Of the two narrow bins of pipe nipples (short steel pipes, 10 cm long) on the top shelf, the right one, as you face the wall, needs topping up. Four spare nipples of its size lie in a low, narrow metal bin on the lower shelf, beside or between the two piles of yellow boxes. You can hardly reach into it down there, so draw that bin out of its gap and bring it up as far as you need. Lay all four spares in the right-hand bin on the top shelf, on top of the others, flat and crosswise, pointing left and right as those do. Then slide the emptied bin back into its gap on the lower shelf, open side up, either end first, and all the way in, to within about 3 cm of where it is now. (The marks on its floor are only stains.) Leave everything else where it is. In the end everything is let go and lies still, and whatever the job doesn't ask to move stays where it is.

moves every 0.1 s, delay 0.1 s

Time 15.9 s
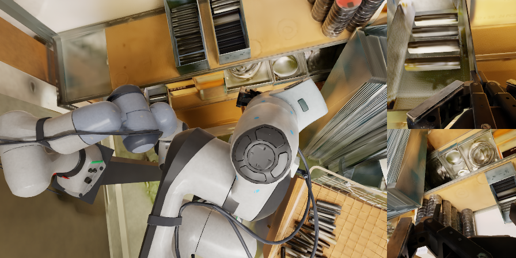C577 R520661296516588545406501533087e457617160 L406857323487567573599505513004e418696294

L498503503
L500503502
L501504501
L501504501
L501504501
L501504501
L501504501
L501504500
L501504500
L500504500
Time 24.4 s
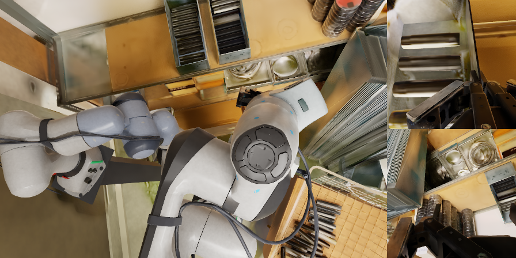C577 R520661296516588545406501533087e457617160 L410864309489572569599503513005e418701289

L488465504504498503495
L489467504503499503495
L490471502502500503495
L491477499501501503495
L489484497500501503495
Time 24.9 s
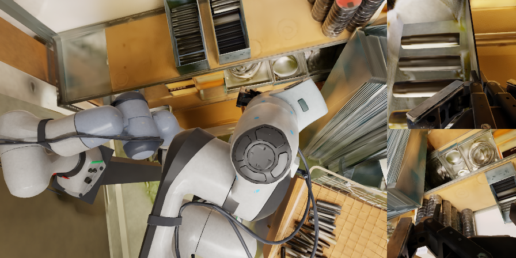C577 R520661296516588545406501533087e457617160 L410858311486569571599503516005e419697289

L488492496499501503495
L487498496
L490503497
L495505499
L501505500
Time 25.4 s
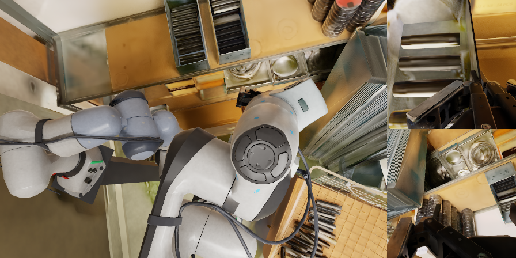C577 R520661296516588545406501533087e457617160 L407854310485569571599506515005e421693288

L503505500
L503505500
L503505500
L503505500
L502505499
L501505499
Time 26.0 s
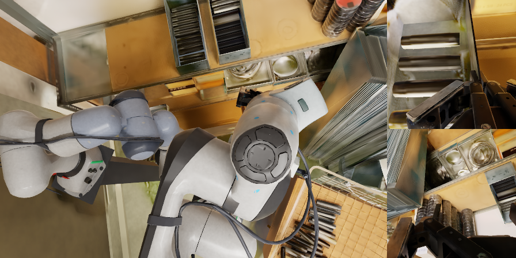C577 R520661296516588545406501533087e457617160 L407854310485569571599506515005e421693288

L499505498
L498505498
L498504498
L499503498
hold
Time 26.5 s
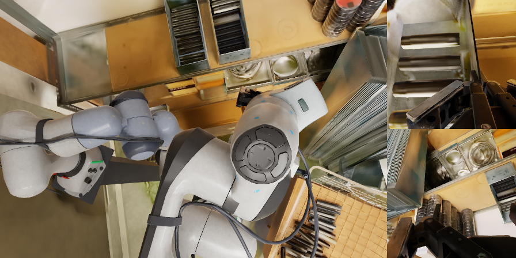C577 R520661296516588545406501533087e457617160 L407855310485569571599506515005e420694288

hold
hold
hold
hold
hold
hold
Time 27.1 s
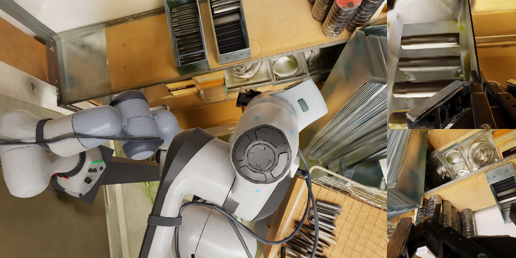C577 R520661296516588545406501533087e457617160 L407855310485569571599506515005e420694289

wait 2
L503488498
L505478496500502499495
L509458493499503499495
L511438490499505499495
L514419488499506499495
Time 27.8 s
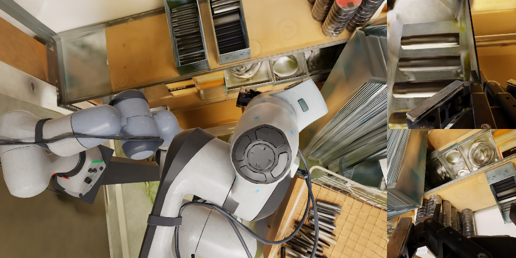C577 R520661296516588545406501533087e457617160 L408853308485570570599506514005e421691289

L511430492499506499495
L512423491500506499495
L510419490500506499495
L510413487500506499495
L506429489501504499495
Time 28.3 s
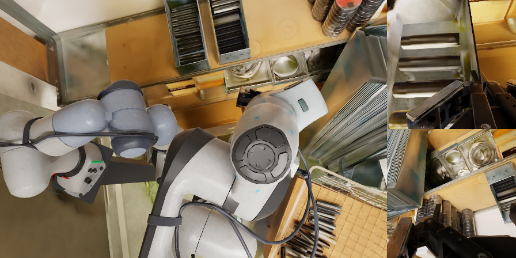C577 R520661296516588545406501533087e457617160 L414832304490572569599506509005e423670289

L506424488501503499495e490425484
L505420486
L504413484
L505429487
L506424486
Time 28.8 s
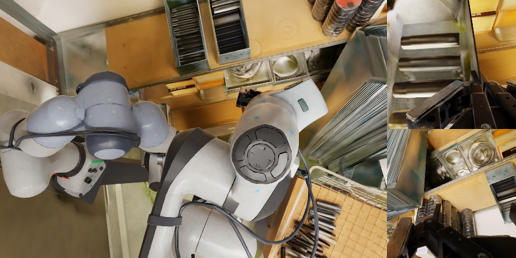C577 R520661296516588545406501533087e457617160 L416809299491573568600506506005e420648286

L506420487
L506413485
L506429489
L508424490501500497495
L508420490501499497495
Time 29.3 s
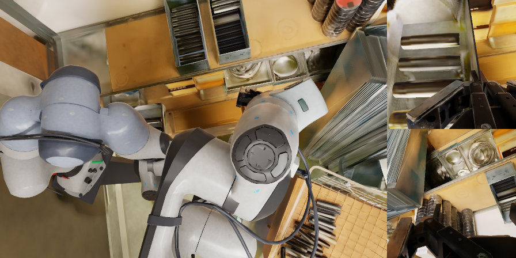C577 R520661296516588545406501533087e457617160 L417787293491572569600507505005e410626281

L508413488
L509430491500500497495
L512425491501501496495
L512421492501501495495
L513413490500501496495
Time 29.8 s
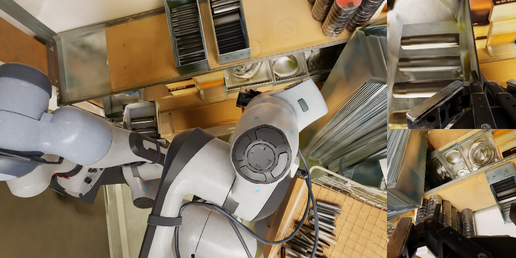C577 R520661296516588545406501533087e457617160 L417764290489571569599509507005e392607274

L516430493500502494495
L518424503501503493495
L517420512501503493495
L515422528500502494495
L518423544501503492495
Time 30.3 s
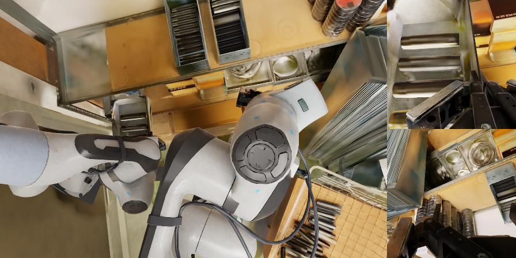C577 R520661296516588545406501533087e457617160 L415743290486572568599512508005e367594264

L519440537501503492495
L517455538501502492495
L518469535500502493495
L520476538500502493495
L524478534500503494495
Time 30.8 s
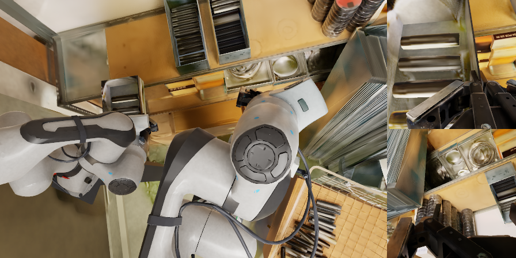C577 R520661296516588545406501533087e457617160 L413730305487572568599510508005e345591257

L526480540501504494495
L528481544502505493495
L528483549503505493495
L528484542503504494495
L527487543502503494495
